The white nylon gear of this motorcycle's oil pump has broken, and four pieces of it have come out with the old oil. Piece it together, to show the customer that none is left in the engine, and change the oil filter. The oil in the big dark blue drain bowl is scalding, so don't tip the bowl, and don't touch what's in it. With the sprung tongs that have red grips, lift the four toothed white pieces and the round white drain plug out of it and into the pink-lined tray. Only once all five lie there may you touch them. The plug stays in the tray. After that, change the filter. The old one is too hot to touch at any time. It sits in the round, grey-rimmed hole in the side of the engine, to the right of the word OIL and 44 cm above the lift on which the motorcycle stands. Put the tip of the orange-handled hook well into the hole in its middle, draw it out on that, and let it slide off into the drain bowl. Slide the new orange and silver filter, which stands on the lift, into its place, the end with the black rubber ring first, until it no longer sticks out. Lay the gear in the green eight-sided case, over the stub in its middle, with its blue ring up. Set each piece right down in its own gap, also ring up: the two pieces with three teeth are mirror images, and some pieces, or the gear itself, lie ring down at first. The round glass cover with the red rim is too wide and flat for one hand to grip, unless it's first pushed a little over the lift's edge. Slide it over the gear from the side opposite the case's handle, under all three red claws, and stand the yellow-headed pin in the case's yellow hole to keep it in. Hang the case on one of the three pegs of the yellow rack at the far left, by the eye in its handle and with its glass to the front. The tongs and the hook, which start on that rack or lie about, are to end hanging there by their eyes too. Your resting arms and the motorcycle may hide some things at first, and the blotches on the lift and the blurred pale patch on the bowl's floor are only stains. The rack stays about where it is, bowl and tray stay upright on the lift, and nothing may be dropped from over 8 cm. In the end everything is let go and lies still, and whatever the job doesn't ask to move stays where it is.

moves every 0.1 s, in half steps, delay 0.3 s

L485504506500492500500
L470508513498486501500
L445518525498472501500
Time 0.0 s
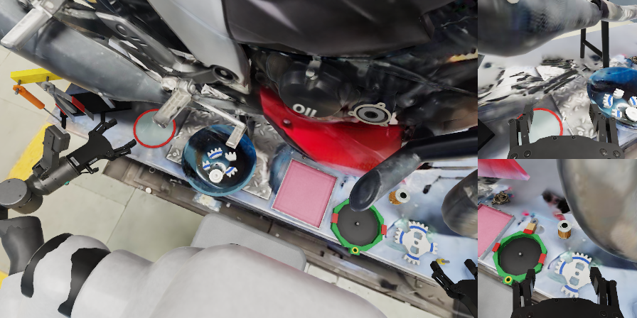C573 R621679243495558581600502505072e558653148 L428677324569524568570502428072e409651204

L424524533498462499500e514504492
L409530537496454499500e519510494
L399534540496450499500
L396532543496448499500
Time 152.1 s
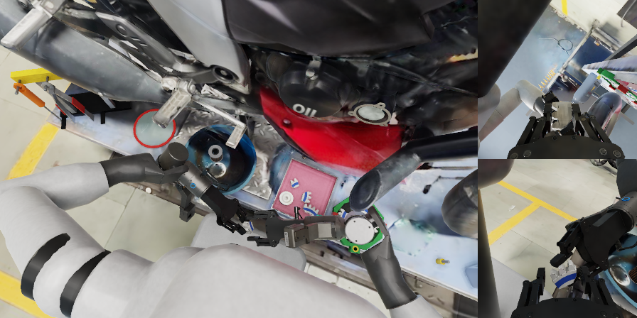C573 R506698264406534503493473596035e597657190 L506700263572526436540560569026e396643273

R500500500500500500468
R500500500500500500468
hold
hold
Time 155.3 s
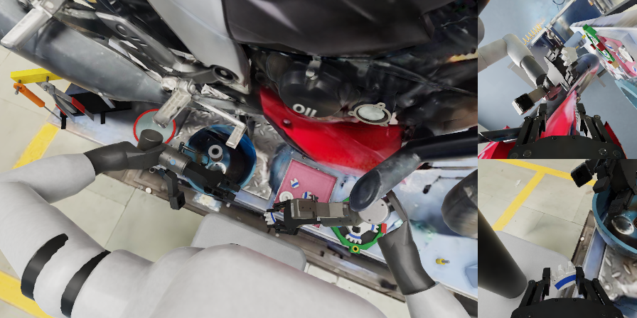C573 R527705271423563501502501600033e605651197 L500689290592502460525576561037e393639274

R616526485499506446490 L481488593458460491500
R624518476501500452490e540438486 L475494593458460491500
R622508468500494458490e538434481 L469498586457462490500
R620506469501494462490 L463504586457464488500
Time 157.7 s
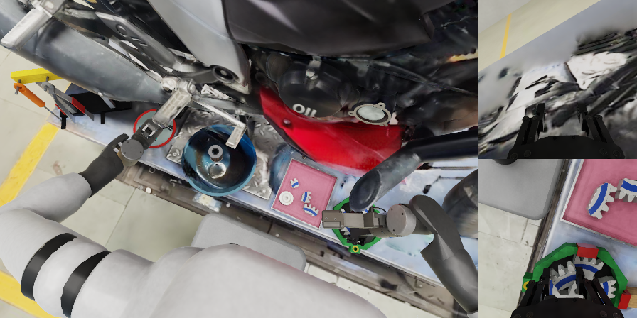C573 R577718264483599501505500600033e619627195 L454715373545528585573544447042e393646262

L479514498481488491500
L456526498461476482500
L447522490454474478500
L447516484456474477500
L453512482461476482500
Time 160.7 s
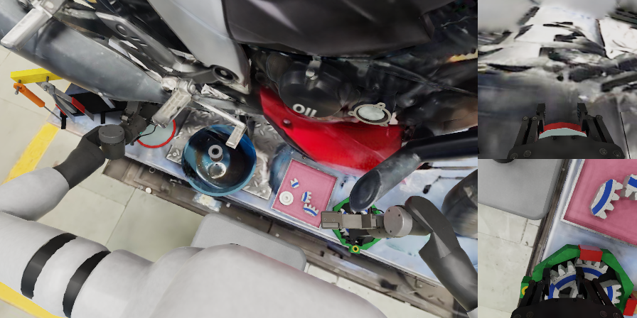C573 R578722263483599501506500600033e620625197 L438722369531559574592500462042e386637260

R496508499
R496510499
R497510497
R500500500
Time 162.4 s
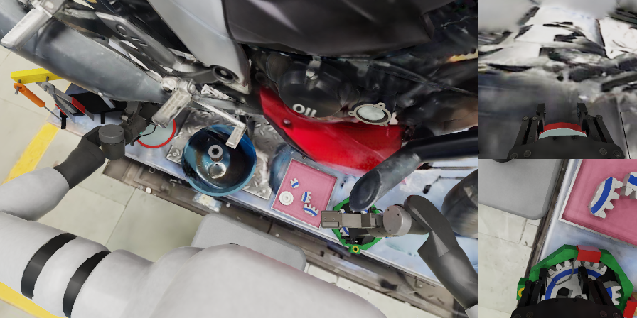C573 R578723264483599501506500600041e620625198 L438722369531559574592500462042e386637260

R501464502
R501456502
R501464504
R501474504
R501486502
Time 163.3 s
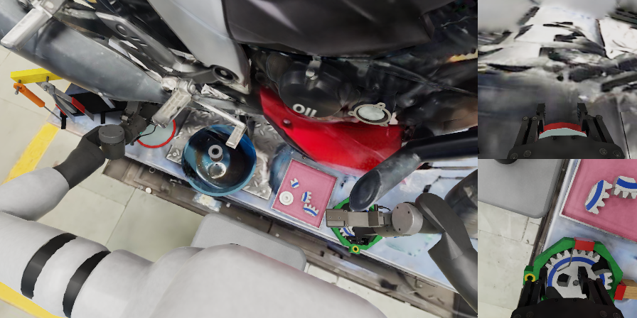C573 R578715264483599501506500600041e621622196 L438722369531559574592500462042e386637260

hold
R493498506503506503500
R489498512506512507500
R480502518512522511500
R472502525515530516500
R463504530516538520500
R460504535519542522500
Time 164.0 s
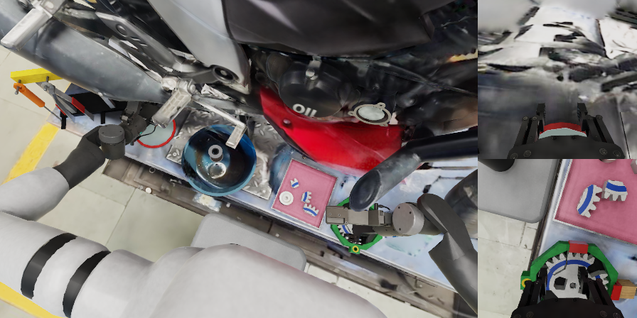C573 R576714267479597508515495599041e621623194 L438722369531559574592500462042e386637260

R458504533519542524500
R459504531517542524500
R459504531517544524500
R460504533519544524500
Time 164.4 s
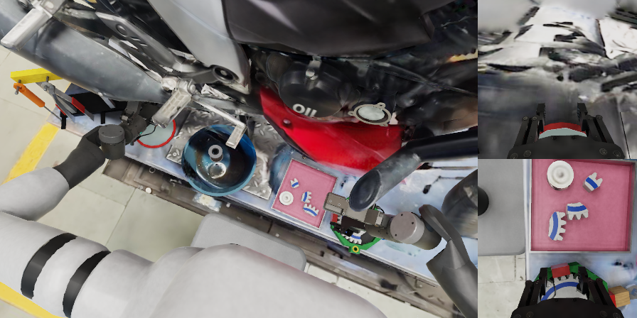C573 R568714275469590529544486589041e620624189 L438722369531559574592500462042e386637260

R455504532519542524500
R453504532519542524500
R453504532520542525500
R453506532518542526500e461564480
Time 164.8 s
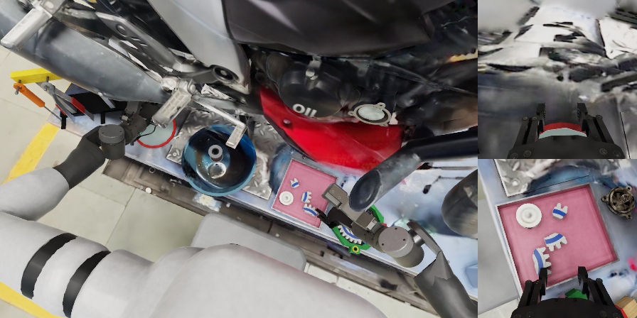C573 R560714283468579552572485567041e617629185 L438722369531559574592500462042e386637260

R455508532517542524495e453572481
R460506533517542524495
R467508524514534521500
R474508518511528518500
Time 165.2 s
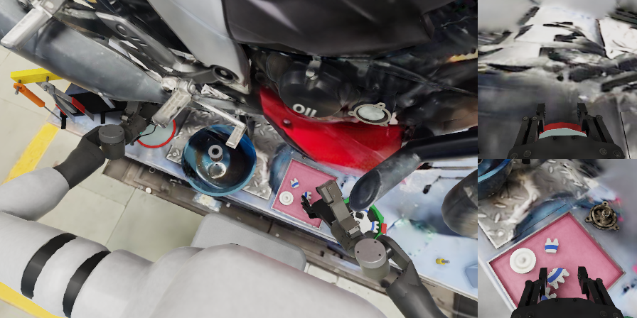C573 R551714292475564572591490540040e611640183 L438722369531559574592500462042e386637260

R484508511507518510500
R489506505504510505500
R499506502
R499504498
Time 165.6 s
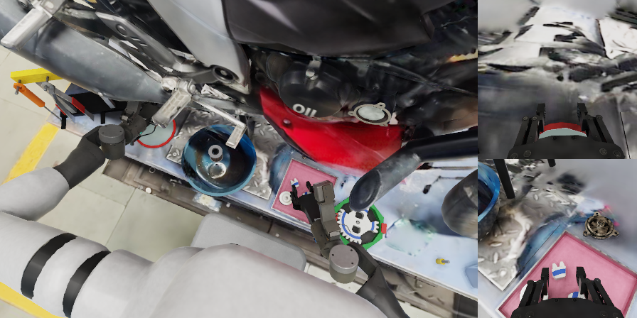C573 R545714297483555582598500521037e603649182 L438722369531559574592500462042e386637260

R501504498
R501504498
hold
hold
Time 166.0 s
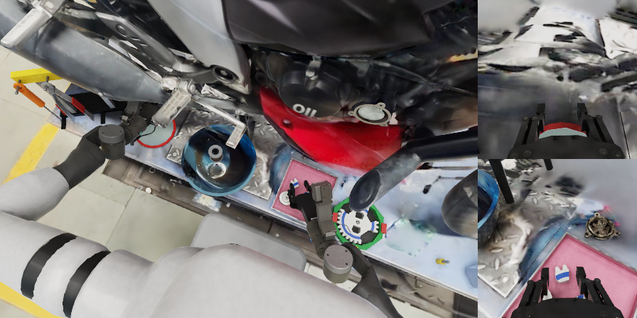C573 R545715297484554583598500519037e601652182 L438722369531559574592500462042e386637260

R501504498
R501504498
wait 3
R497514511
R494528523
R494536529
R495540526
R498534515
R500526506
R499512504500500500464
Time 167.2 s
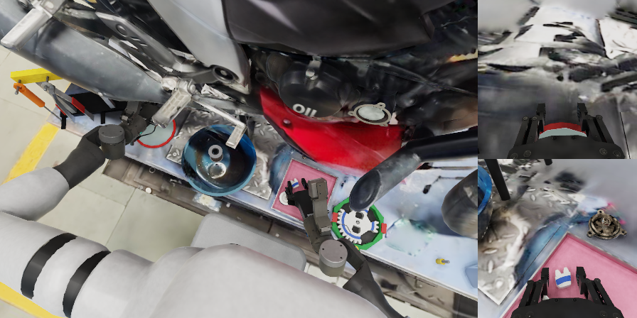C573 R544721301484554583598500519037e599655184 L438722369531559574592500462042e386637260

R499502502500500500464
R499496502500500500476
R501496502500500500479
R499496502500500500479
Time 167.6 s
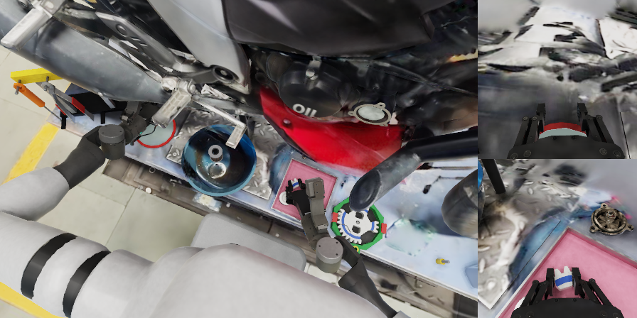C573 R544725302485554582598500518022e597657186 L438722369531559574592500462042e386637260

R499496502500500500479
R499482502
R499468502
R501462504
R501466504
R501478504
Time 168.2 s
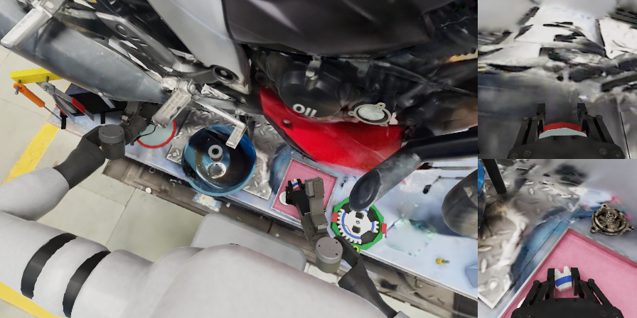C573 R544724301485555582598500518022e597656186 L438722369531559574592500462042e386637260

R501488504
R503494503
R501494504
R501496504e494504495
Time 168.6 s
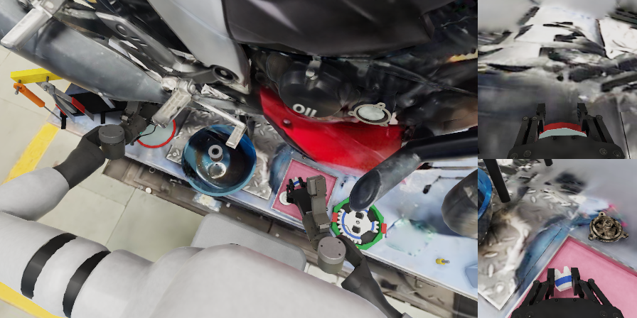C573 R544719302485555582598500518022e598655185 L438722369531559574592500462042e386637260

hold
hold
R496502499
R496502499
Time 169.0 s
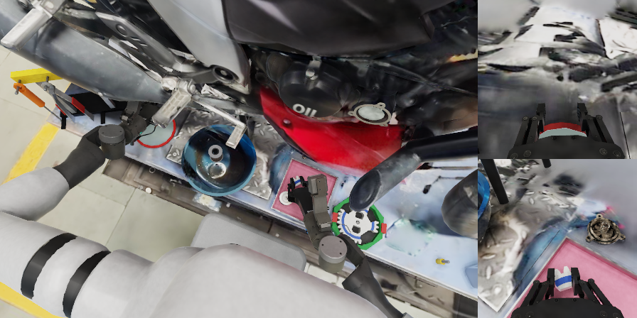C573 R545718302485555583598499518022e598655185 L438722369531559574592500462042e386637260

hold
hold
hold
R510496485499500502490
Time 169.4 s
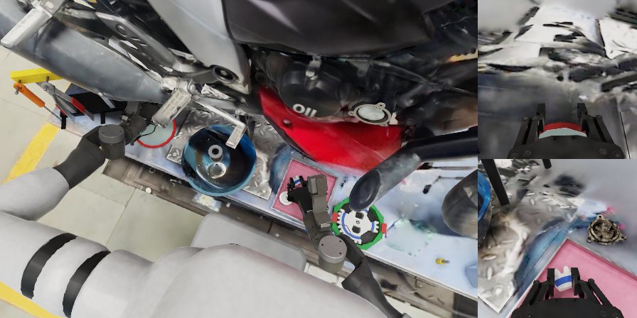C573 R544718302485554582598500518022e599654184 L438722369531559574592500462042e386637260

R521490471499500504490
R541480446498502509490
R553472430497502511490
R576474424496500509490
R587474427498498507490
R608490448501494496490
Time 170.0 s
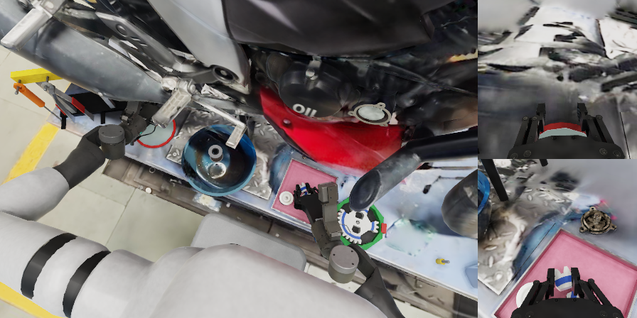C573 R551715292482555582598506517022e604645178 L438722369531559574592500462042e386637260

R616502470503490489490
R609516489504492486490e512462490
R593522496504492486490e502488493
R549528498502496493490
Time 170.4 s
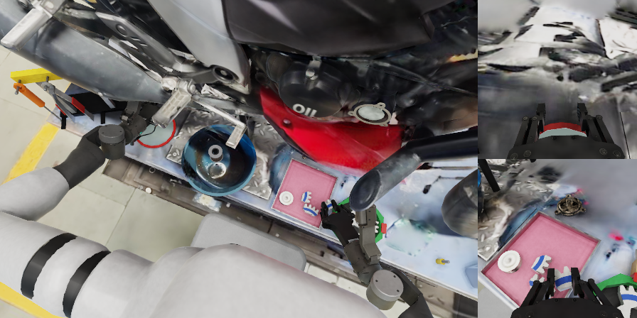C573 R570712282478554581597506522022e613629171 L438722369531559574592500462042e386637260

R521530500
R501518502
R502506501
hold
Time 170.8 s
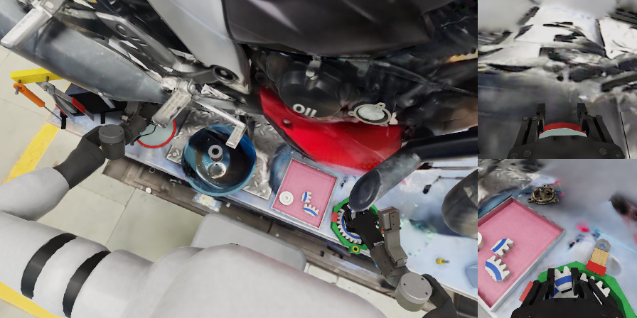C573 R582717281479554581597500526022e614626171 L438722369531559574592500462042e386637260

hold
hold
hold
hold
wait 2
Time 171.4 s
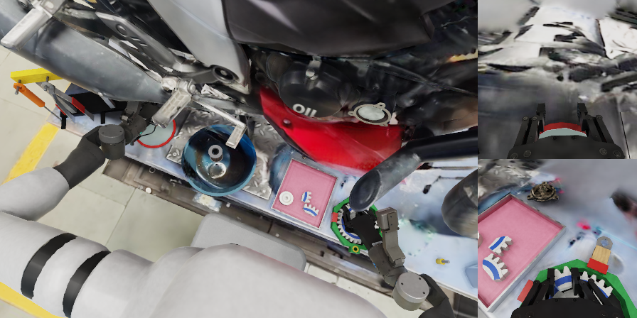C573 R582718281479554581597500525022e613628171 L438722369531559574592500462042e386637260

R502502501500502500490
R503504503
R503502503
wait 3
R500504500
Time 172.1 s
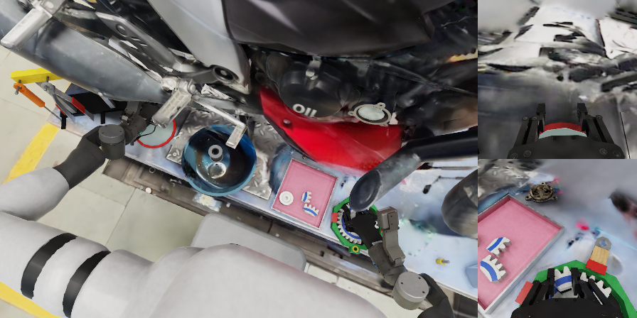C573 R583719282479554582597500525022e613628171 L438722369531559574592500462042e386637260

R500508500
R500510500
R500506500
R500506500
R498506501
R498508499
R498508501
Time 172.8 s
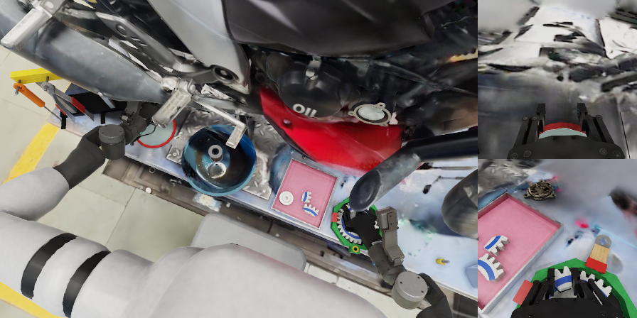C573 R583720282479554581597500524022e612630171 L438722369531559574592500462042e386637260

R500508500
R500506500
R498504501
hold
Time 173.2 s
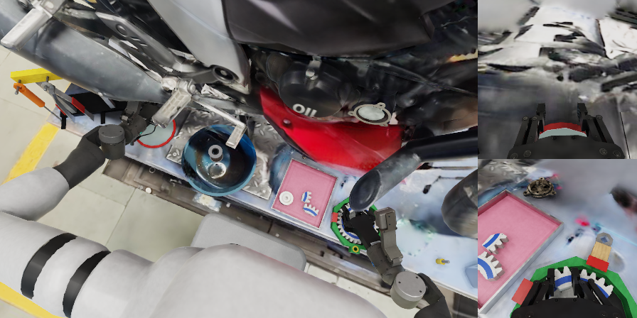C573 R583722282479554581597500524022e612631171 L438722369531559574592500462042e386637260

hold
hold
hold
R499500498500502500514
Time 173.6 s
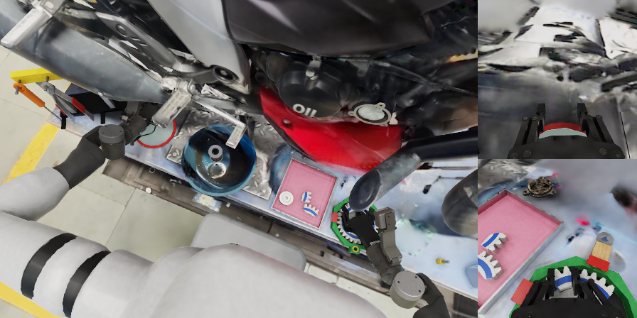C573 R583722282479554582597500525022e611631171 L438722369531559574592500462042e386637260

R499500498500502500509
R498500499500500500507
hold
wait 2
R500484492
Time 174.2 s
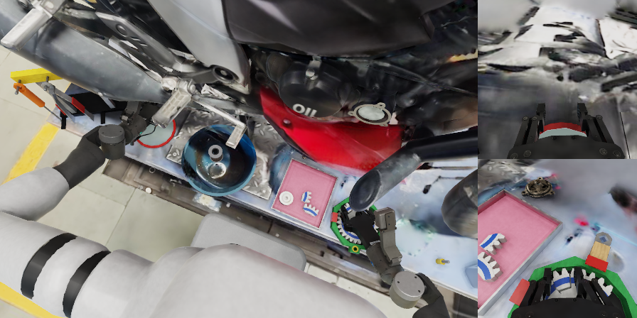C573 R583722282480554582597500524030e612630171 L438722369531559574592500462042e386637260

R500466487
R503458489
R502462491
R501478496
R502492499
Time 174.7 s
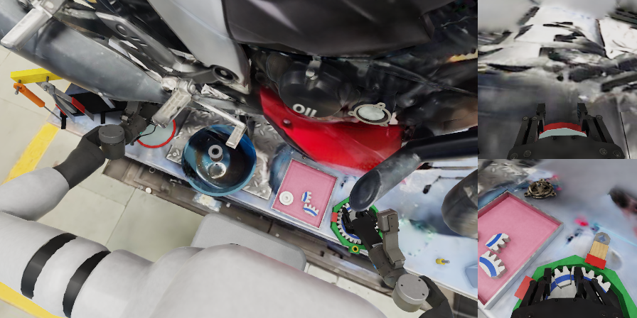C573 R583718280480554582597500524030e613627170 L438722369531559574592500462042e386637260

hold
hold
hold
hold
